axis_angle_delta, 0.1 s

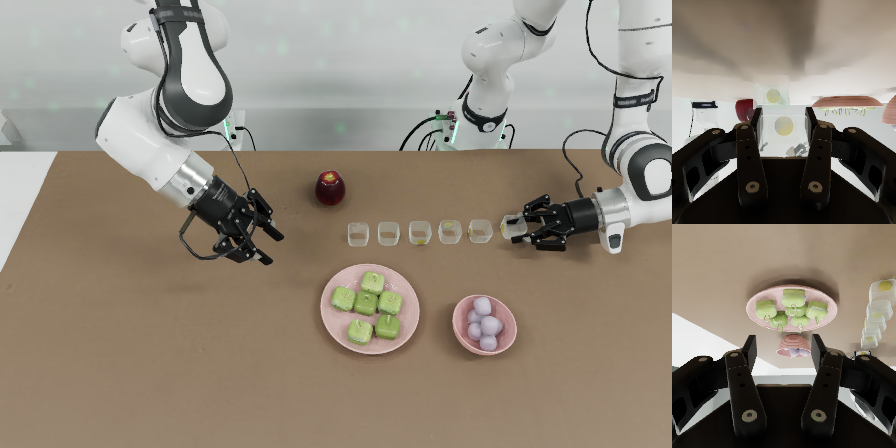R 574 -152 169, 25 68 -69, -95 31 -4, 54. L 451 367 46, -1 -92 -40, 100 -2 1, 44. Camera 1042 -65 880, -59 3 -81, 3 100 2

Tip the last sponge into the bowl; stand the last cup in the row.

right position: -1.4 -1.2 0.4; rotation: -0.18 0.96 0.19 2.5; gripper: 5.4
left position: -1.8 0.7 -0.8; rotation: -0.28 0.00 0.96 1.0; gripper: 2.0
